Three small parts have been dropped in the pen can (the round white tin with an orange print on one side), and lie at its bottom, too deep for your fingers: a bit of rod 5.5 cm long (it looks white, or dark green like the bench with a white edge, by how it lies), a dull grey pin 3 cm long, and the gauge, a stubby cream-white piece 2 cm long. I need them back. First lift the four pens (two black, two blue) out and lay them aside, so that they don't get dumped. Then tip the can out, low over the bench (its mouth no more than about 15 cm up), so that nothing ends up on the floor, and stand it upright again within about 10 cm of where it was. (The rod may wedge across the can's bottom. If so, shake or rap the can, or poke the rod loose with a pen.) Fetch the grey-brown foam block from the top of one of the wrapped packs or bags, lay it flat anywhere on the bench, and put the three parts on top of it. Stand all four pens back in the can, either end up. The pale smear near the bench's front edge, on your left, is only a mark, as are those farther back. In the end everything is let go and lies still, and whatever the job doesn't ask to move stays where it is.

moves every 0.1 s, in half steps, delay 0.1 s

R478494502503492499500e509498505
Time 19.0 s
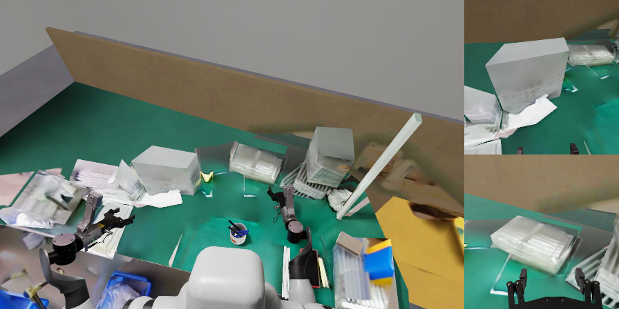C552 R557763407488524596599498513071e566762266 L393736359534558574592497460071e391741248

R419478503505468498500e535492514
R349470490509440496500e566482528
R307476459508418493500e595470539
R303506414501406489500e609454542
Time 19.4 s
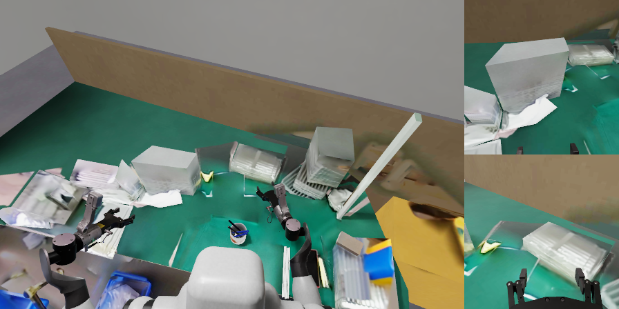C552 R536759405460520590591496541071e574759268 L393736359534558574592497460071e391741248

R338540374492404485500e614440542
R394568349486414484500e607432534
R450576351482428483500e593430524
R488568376481446485500e570440517
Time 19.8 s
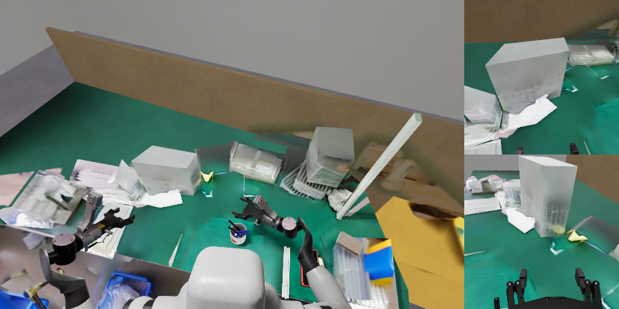C552 R505769375414530541542497591071e595748276 L393736359534558574592497460071e391741248

R508542425487470491500e543460509
R509518471496490495500e519482503
R504504493
hold
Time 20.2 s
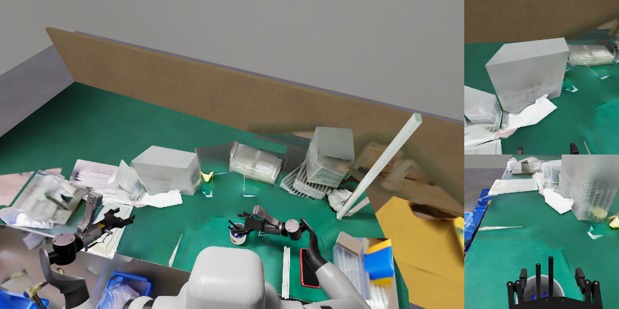C552 R507775366411536528530500595071e603741277 L393736359534558574592497460071e391741248

hold
hold
R497500501500498500460
R496500503500498500460
R494504503500500500461
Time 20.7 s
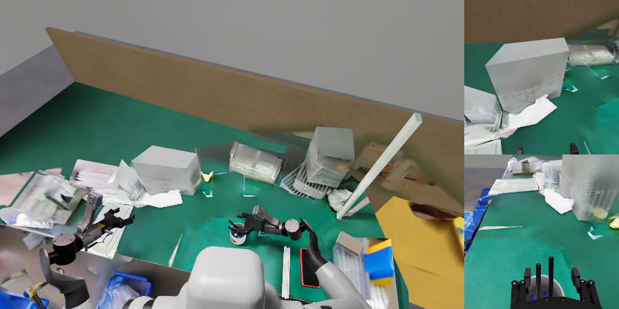C552 R506774366411536528530500596050e602741277 L393736359534558574592497460071e391741248

R489506503500500500481
R488508505498500499492
R487508507
R487508507501498498500
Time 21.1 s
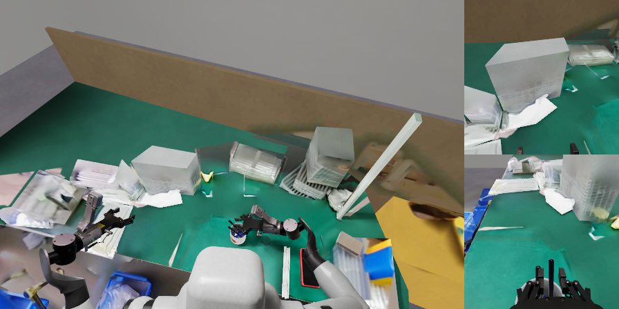C552 R505775366411536527529501596022e601742279 L393736359534558574592497460071e391741248

R487510507
R482510509
R477512508
R475510509
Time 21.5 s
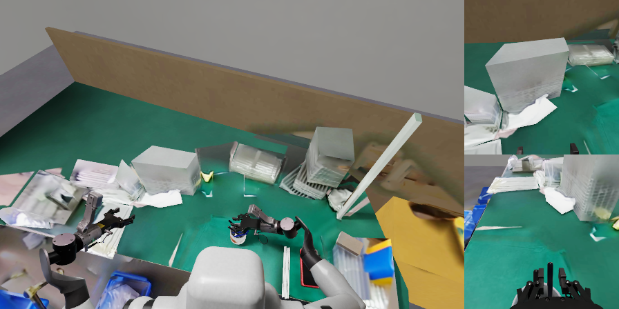C552 R502777368411537527529500596022e599744281 L393736359534558574592497460071e391741248

R475510509
R481508506
R489506503
R496504503499500497479
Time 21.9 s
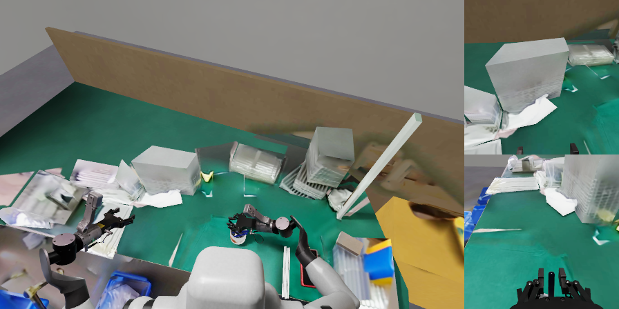C552 R497779369411537527529500596022e596745283 L393736359534558574592497460071e391741248

R497502501499500497479
R497500501500500500488
R497500501500500500494
R499500502500500500494
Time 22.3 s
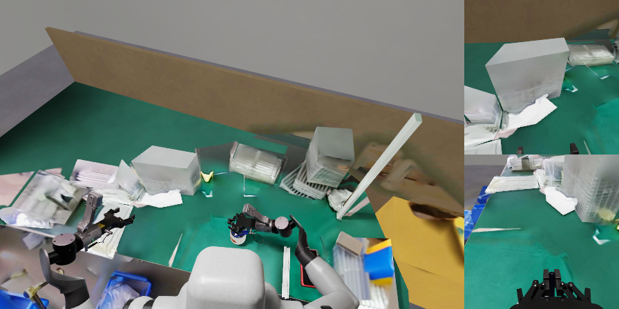C552 R497779369411538526529500596008e596745283 L393736359534558574592497460071e391741248

R500500500500500500494
R495484502
R491466504
R482422509
R476392512
R476394512
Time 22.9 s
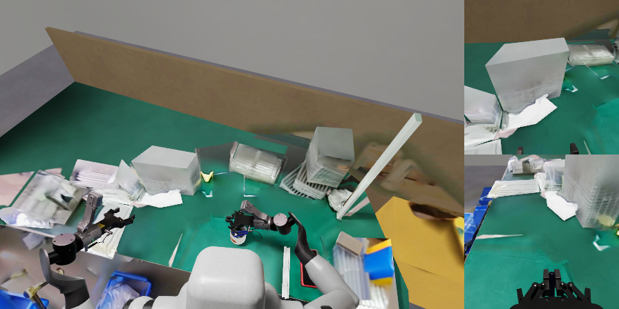C552 R494767370411538526529502596008e596744286 L393736359534558574592497460071e391741248

R481416510
R490454506
R495480504
hold
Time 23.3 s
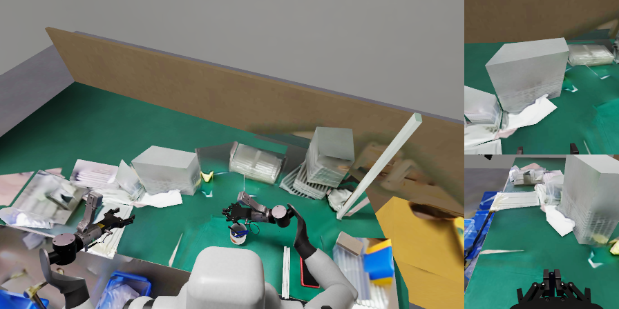C552 R491757371411538526528500596008e596742289 L393736359534558574592497460071e391741248

hold
R506498497500500496494
R512498490498502490494
R527494478498502478494
R539492469498502470494
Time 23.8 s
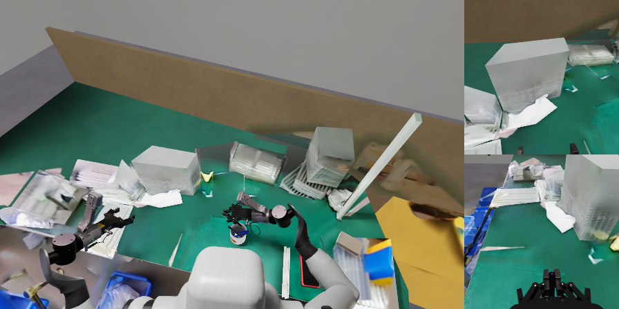C552 R493757369413543526529500596008e598741289 L393736359534558574592497460071e391741248

R551500464496500469494
R555514459491500470494
R540516471492500480494
R538520475490498485494
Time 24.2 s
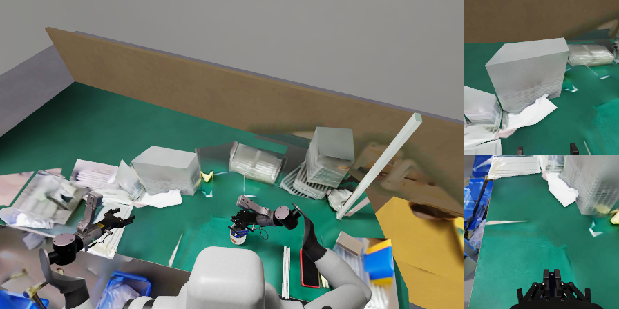C552 R503758362424561524530499595008e604735288 L393736359534558574592497460071e391741248

R546534468485498485494
R556540466483500482494
R535524478489500490494
R532526478489500490494
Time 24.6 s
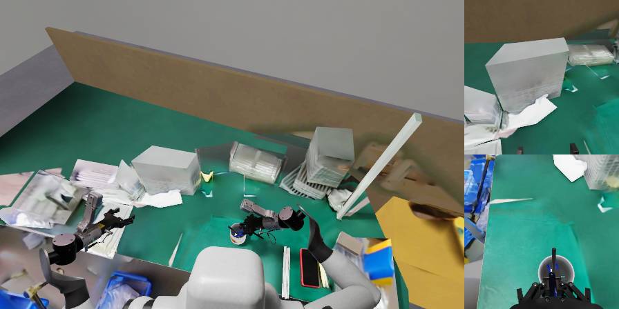C552 R511764356431570518529505595008e609730286 L393736359534558574592497460071e391741248

R540538471487500486494
R551548468484500483494
R542556472488502480494
R535566478491502479494
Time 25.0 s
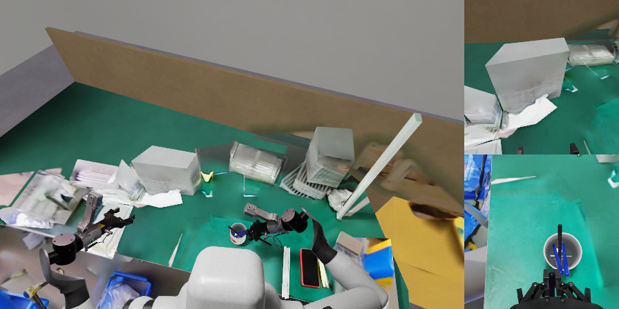C552 R519772351438578512531510595008e612727284 L393736359534558574592497460071e391741248

R525560482494502481494
R516564491497504480494
R507572495502504479494e488510514
R497570494501502480494e485512515
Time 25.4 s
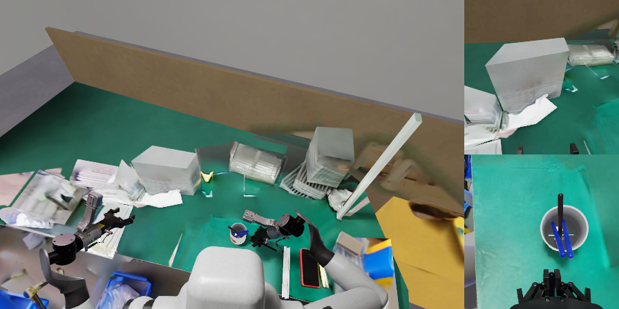C552 R524786349452587512535507593008e611728285 L393736359534558574592497460071e391741248

R498544495500500487494
R498534499502500492494
R501536503502502492494
R497538496500502491494
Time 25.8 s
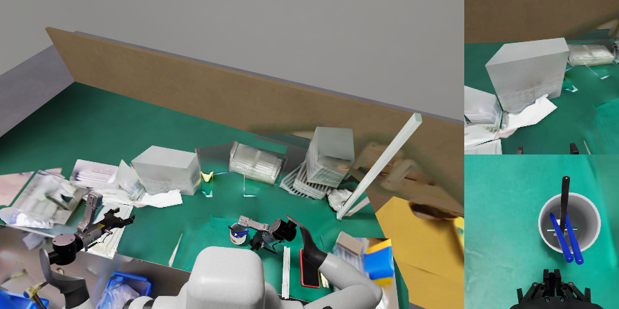C552 R524794349459590513536503593008e609730286 L393736359534558574592497460071e391741248

R497532496501502494494
R497526496500500496494
R500522496
R499516497499500497494
